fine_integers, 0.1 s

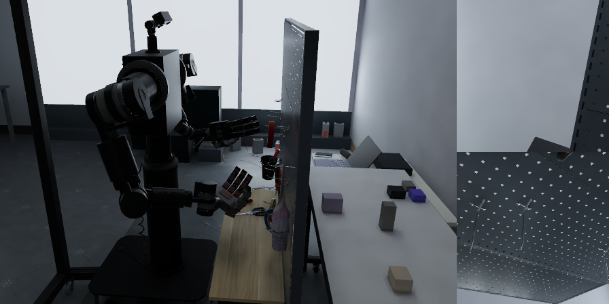R 431 -83 305, 92 35 -18, -24 86 45, 74, tips -29 90 162, -12 168 192, -16 191 168, -13 210 139. L 356 486 368, 79 1 -62, -62 -3 -79, 122, tips -34 -91 164, 69 -223 214, 65 -250 189, 61 -267 155. Camera 528 -1774 1075, -10 93 -34, 99 11 0
43071,-8338,30494,1002,17867,6099,7417,-2919,9000,16186,-1165,16775,19206,-1606,19101,16758,-1328,21013,13901,35646,48588,36840,-17107,16545,-8227,12200,-3445,-9098,16418,6881,-22276,21401,6510,-25002,18857,6115,-26689,15515

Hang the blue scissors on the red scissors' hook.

36523,-12005,27024,-2063,18128,4990,7340,-2927,9001,16180,-1166,16774,19205,-1621,19086,16745,-1342,20998,13890,35646,48585,36840,-17106,16546,-8228,12200,-3434,-9107,16411,6853,-22269,21399,6495,-24998,18856,6068,-26676,15512
